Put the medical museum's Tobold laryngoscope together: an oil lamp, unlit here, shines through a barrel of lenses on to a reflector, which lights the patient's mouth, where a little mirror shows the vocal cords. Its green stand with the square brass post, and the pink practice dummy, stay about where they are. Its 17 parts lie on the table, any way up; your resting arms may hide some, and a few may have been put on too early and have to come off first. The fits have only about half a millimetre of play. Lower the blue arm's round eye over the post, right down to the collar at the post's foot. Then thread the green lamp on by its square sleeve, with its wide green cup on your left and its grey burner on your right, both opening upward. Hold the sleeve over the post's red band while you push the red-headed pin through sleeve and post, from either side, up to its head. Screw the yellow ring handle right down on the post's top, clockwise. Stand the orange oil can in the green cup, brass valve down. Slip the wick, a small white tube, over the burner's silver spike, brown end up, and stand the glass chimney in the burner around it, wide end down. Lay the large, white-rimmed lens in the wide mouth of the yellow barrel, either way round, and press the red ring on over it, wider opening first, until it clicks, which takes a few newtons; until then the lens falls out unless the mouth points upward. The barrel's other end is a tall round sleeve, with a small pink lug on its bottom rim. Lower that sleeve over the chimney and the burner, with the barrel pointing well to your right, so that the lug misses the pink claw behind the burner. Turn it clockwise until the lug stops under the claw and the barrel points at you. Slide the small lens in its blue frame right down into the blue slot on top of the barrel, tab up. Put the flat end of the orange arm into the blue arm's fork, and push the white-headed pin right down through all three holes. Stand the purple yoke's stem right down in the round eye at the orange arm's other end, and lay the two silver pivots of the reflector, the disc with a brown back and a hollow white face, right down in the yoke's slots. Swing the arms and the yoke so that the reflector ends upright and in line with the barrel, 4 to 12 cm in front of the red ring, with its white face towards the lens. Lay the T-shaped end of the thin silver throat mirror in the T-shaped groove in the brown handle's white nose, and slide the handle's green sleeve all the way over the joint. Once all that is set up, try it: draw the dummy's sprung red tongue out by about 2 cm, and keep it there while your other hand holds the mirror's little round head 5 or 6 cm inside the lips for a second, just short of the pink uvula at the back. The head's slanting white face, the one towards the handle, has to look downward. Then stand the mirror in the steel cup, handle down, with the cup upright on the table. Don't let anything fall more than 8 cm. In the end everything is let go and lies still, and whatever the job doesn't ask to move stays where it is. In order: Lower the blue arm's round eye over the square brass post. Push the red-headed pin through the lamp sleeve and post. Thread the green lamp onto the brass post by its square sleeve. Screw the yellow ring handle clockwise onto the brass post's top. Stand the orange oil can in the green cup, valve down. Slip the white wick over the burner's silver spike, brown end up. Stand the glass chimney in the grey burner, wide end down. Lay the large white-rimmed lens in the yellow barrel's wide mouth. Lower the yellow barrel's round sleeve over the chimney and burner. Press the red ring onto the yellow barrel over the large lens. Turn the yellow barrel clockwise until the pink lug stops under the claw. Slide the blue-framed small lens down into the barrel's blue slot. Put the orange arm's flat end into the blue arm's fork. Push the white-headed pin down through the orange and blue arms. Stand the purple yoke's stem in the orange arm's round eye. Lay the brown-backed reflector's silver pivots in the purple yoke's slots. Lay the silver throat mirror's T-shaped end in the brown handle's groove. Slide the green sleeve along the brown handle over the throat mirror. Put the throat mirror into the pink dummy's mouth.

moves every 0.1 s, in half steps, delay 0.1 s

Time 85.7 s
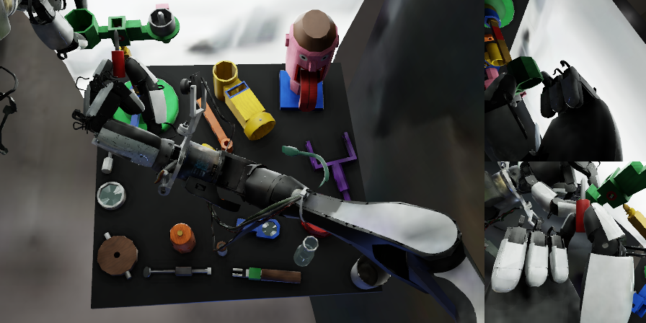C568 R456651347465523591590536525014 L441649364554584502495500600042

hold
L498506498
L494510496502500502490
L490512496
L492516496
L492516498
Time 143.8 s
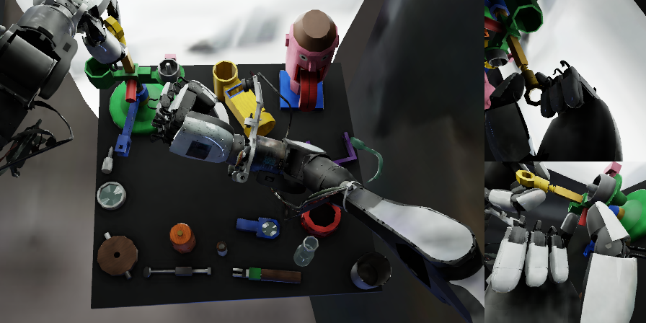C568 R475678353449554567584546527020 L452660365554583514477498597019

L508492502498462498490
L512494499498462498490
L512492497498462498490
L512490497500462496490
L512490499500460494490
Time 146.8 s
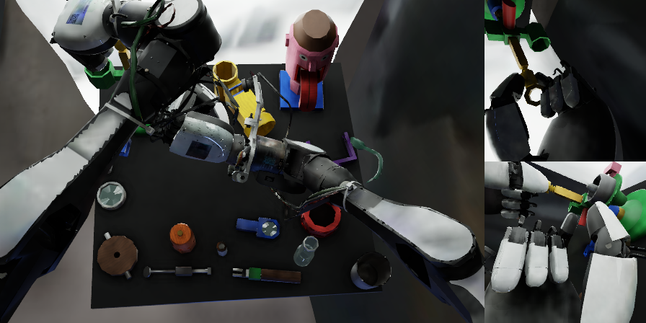C568 R475678353449554567584546527020 L452661365509583555402499517019

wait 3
L498500500
L496500500
hold
hold
L498502500
L498504500
L498506500
L498506500
L500504500
hold
hold
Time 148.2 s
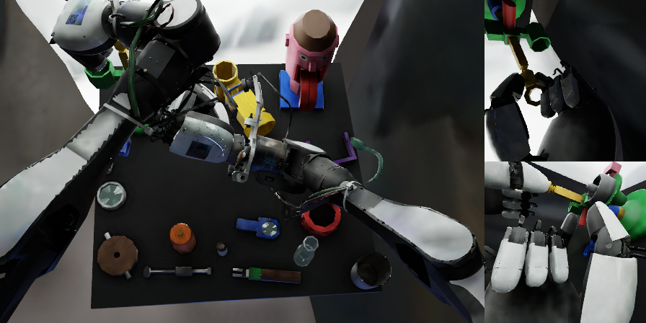C568 R475678353449554567584546527020 L452661365509583556402499517019

hold
L500504498
L500506498
L500508498
L500508500
L500504498
hold
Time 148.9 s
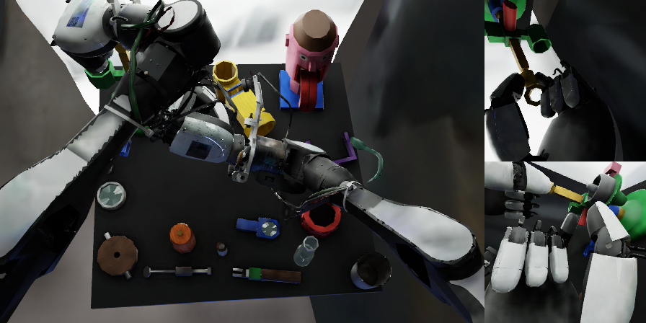C568 R475678353449554567584546527020 L452662365509583556402499517019

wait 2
L500500500498516500490
L500500502496532502490
L498500500496538502490
L494500500500538500490
L494500500500540498490
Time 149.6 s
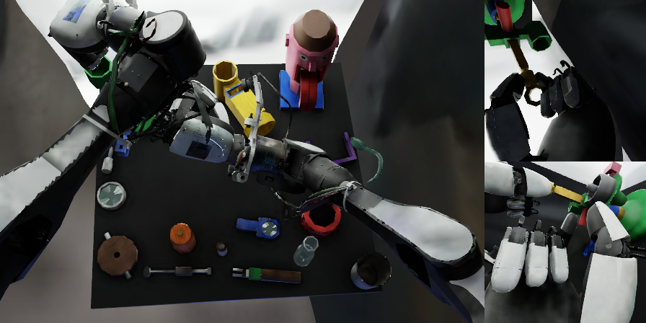C568 R475678353449554567584546527020 L452663365518584551407498536019

L494502498500540498490
L494502498500538496490
L492500498500538498490
L494500498502538498490
L494500498502538498490
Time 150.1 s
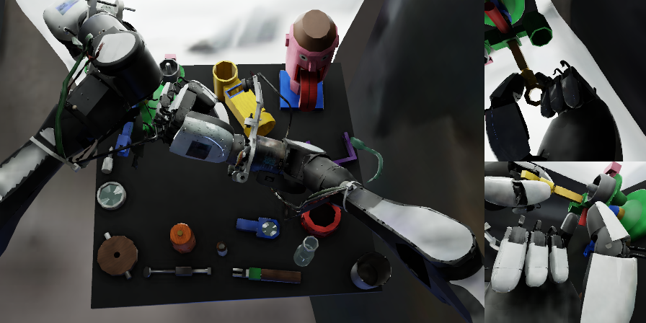C568 R475678353449554567584546527020 L452663365534584542425498566019

L494500498500540498490
L494500498500540496490
L492500500500538496490
L490500500502536496490
L490500500502536496490
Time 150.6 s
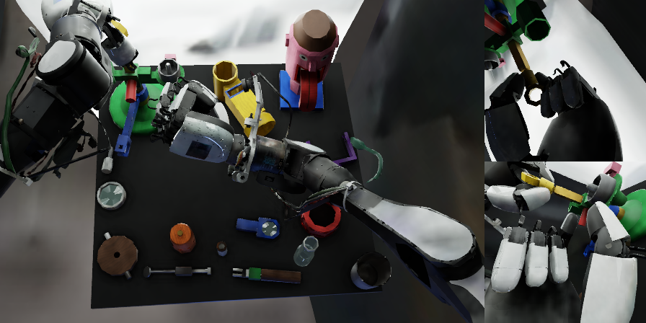C568 R475678353449554567584546527020 L452663365545585528449498586019

L494500500500536496490
L494500500500534496490
L496500502500532496490
L498500502500528494490
L498500502500522494490
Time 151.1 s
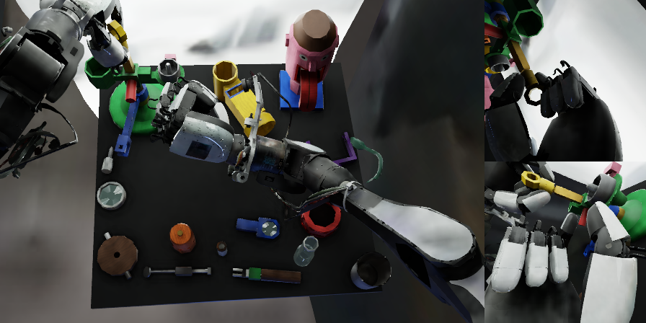C568 R475678353449554567584546527020 L452663365551585510485497599019

L500500500498518494490
L502500500498516494490
L504500500496516494490
L504502498496516494490
L504500498496514494490
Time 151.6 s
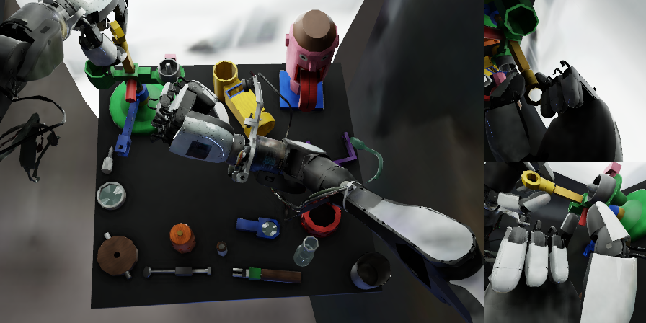C568 R475678353449554567584546527020 L452663365553585500504497600019

L504500498496516496490
L502502498496518496490
L504500498496520494490
L504500498496524496490
L506500498498526496490
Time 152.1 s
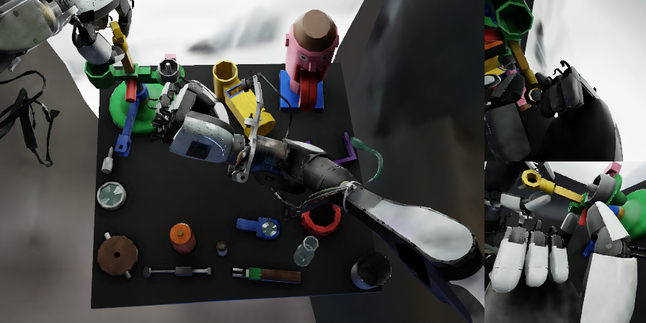C568 R475678353449554567584546527020 L453663365552585491521498598019

L508500500498532496490
L508498500496536496490
L508498500496522496490
L510498502496506498490
hold
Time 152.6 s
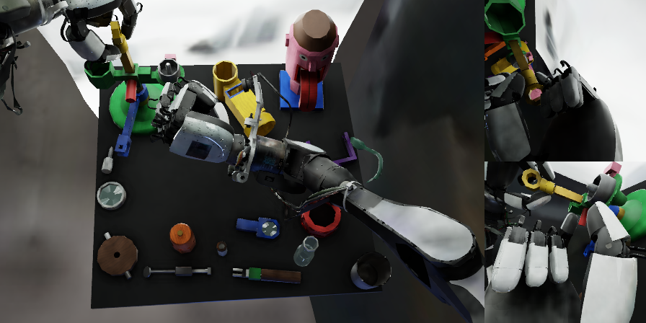C568 R475678353449554567584546527020 L453663365550584478542498591019

hold
hold
hold
L500500500500500500529
L500500500500500500529
L502500500500500500519
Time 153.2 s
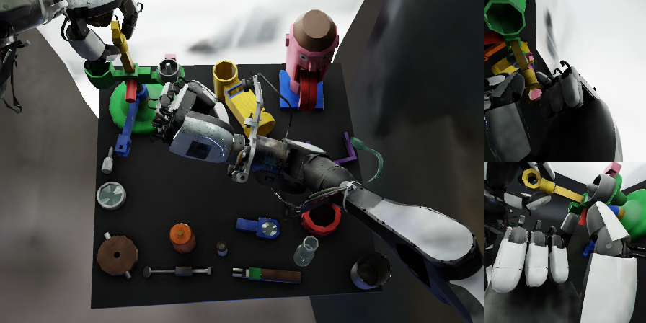C568 R475678353449554567584546527020 L453663365550584478542499591024

L502500500500500500513
L500500500500500500509
L500500500500500500506
L500500500500500500505
L500500500500500500505
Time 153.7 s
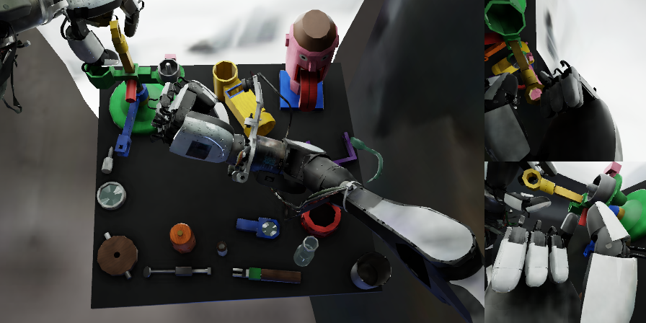C568 R475678353449554567584546527020 L453663365550584478542499591036

hold
L492488502500490502511
L482474505500478502511
L482474505504472504509
L480484501506470508507
L480494497506474510505
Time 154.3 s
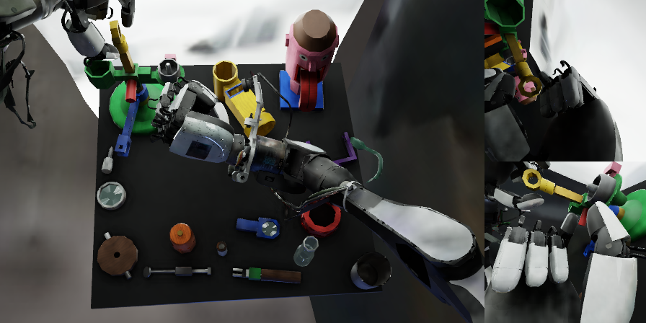C568 R475678353449554567584546527020 L452659366553583485527500596042

L482496497506478510505
L484498499504478508500
L486498499504480508500
L490500496502482508500
L492504494502484508500
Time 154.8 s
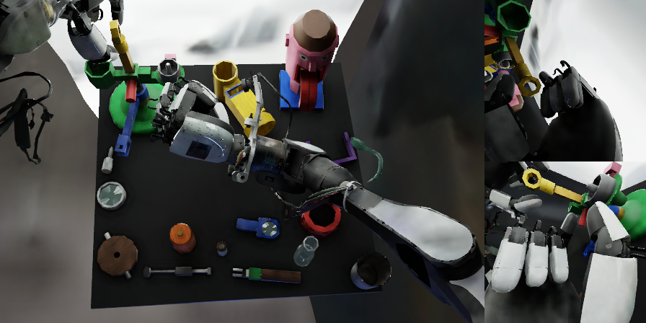C568 R475678353449554567584546527020 L451659365552585497506500600044

L492504496502482510500
L494504496500480510500
L494504494501478512500
L498504494500476510500
L498502494501472512500
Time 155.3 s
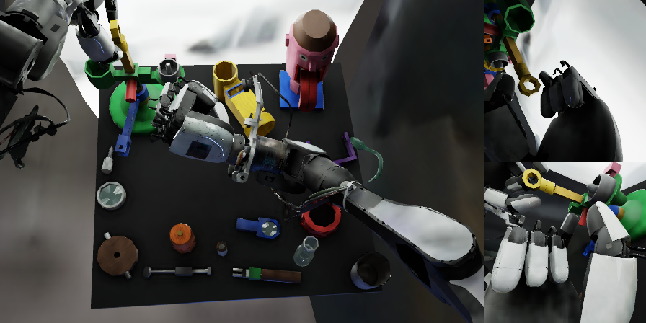C568 R475678353449554567584546527020 L450658365549587508485499599044

L498502494499468512500
L500502496499466512500
L508502496498468510500
L508502496496466510500
L506502496496464508500
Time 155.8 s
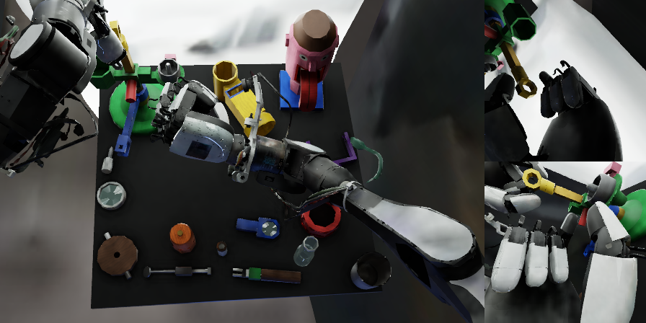C568 R475678353449554567584546527020 L449658364539589521456498590044

L510502498496464508500
L512500497496466508500
L512502497494466506500
L514500499496464506500
L514500499496464506500
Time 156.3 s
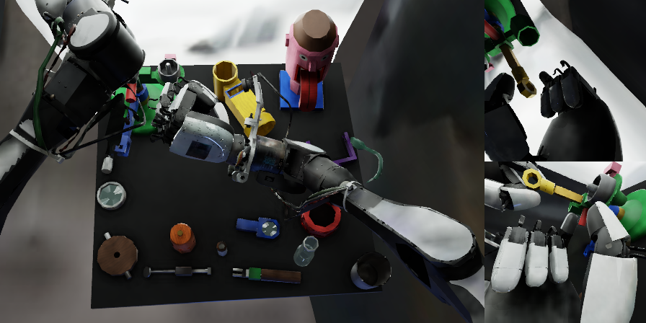C568 R475678353449554567584546527020 L449658363527592529430498571044

L516500499494464504500
L516504501494464504496
L516508503494464504500
L518512503494466504500
L520512503494466504500
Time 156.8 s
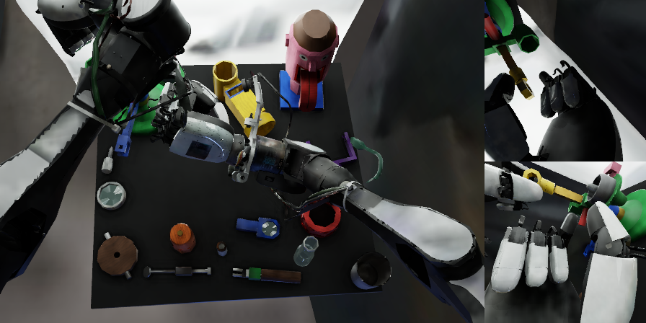C568 R475678353449554567584546527020 L449659363514594533411498545044

L520512503496476502495
L522514505498486500500
L518514505498492500500
L514512503498494500500
L510506502
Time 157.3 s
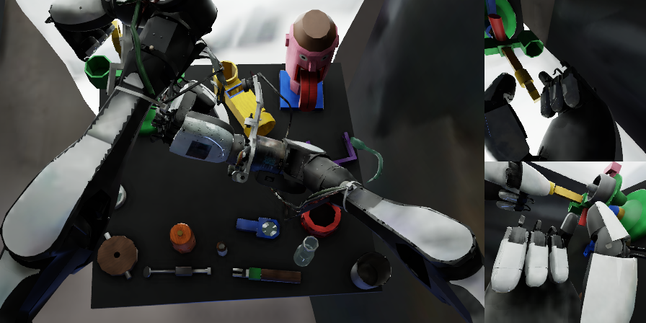C568 R475678353449554567584546527020 L451662364507594532404497529041

L508504500
L504502500
hold
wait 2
L500506498498504500492
L502510498496506498492
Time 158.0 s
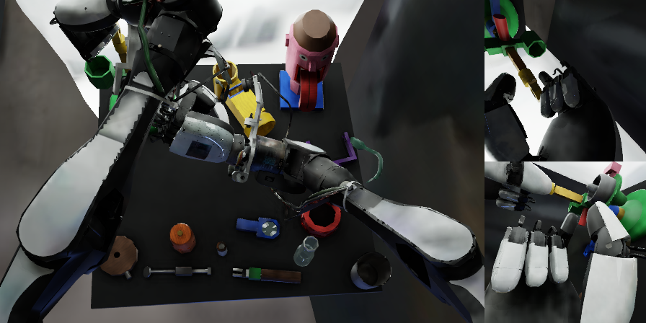C568 R475678353449554567584546527020 L452662365507594532404498528041

L500508500498504498463
L498506500500500498466
L498506500500500500482
L500506500500500498485
L500504500500500498485
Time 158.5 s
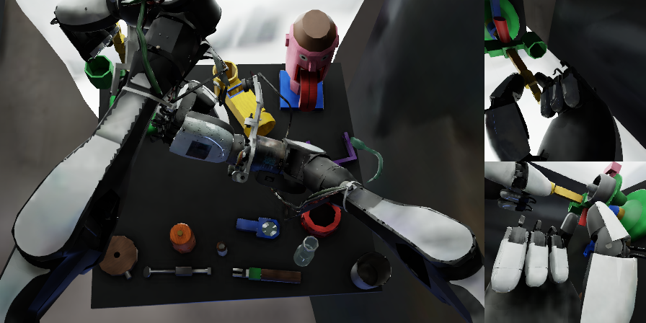C568 R475678353449554567584546527020 L452663364508595531405498530019

L500504500500500500485
L500504500
L500504500
L500504500
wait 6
L500502500502514498490
L502502500504526496490
L498502500504534496490
L494502498500538496490
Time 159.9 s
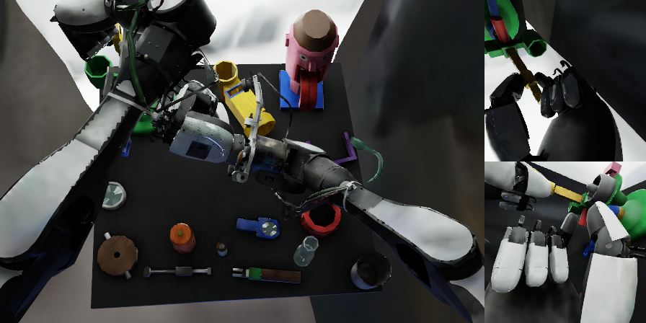C568 R475678353449554567584546527020 L452663364511594531408497540019

L494500498500540496490
L494500500500540496490
L494502498500540498490
L494502498500540498490
L494500498500538496490
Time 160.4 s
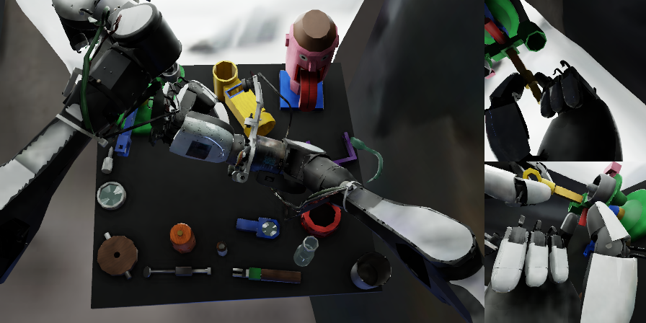C568 R475678353449554567584546527020 L452663365521595525427498568019

L494500498500538496490
L496502498500538498490
L494502498500538498490
L494500498500538496490
L494500500500536496490
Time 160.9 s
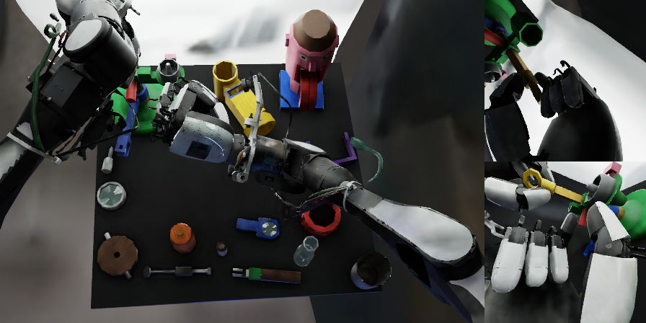C568 R475678353449554567584546527020 L452663365528595516455498589019

L494502500502536496490
L492502500502536498490
L492500500500536498490
L494502500500534498490
L500500500500530496490
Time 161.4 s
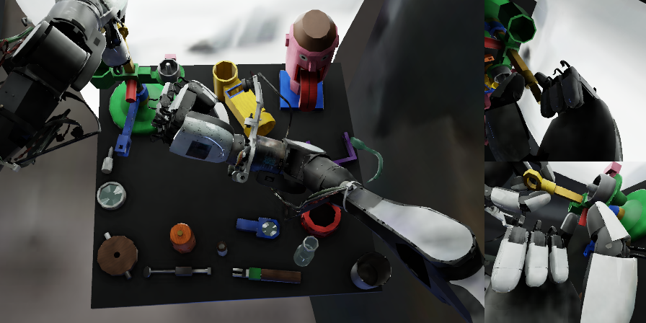C568 R475678353449554567584546527020 L452663365532595507486498599019

L498500500498528496490
L500500500498524496490
L502500498498520496490
L500502498498520500490
L502502498496522500490
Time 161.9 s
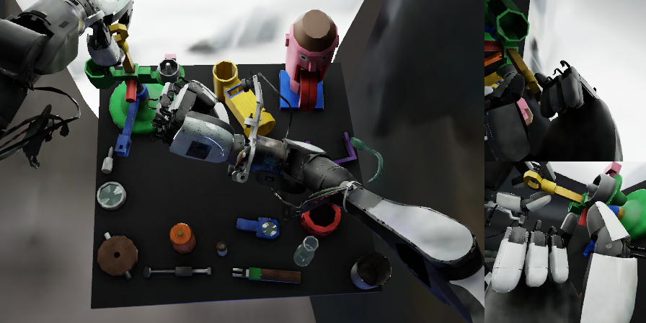C568 R475678353449554567584546527020 L452663365534594499511497599019

L504502496496522500490
L504502496496522500490
L504500498496526500490
L504500498498528500490
L504500498498518500490
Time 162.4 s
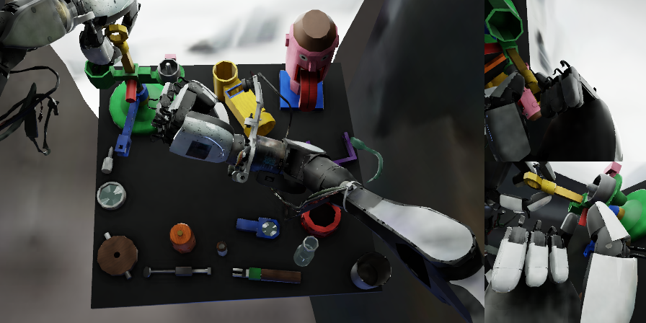C568 R475678353449554567584546527020 L452663365533594492531497595019

L504500498496506500490
L504500498
L504500498500504506490
L504500498500504506490
L502500498500504506490
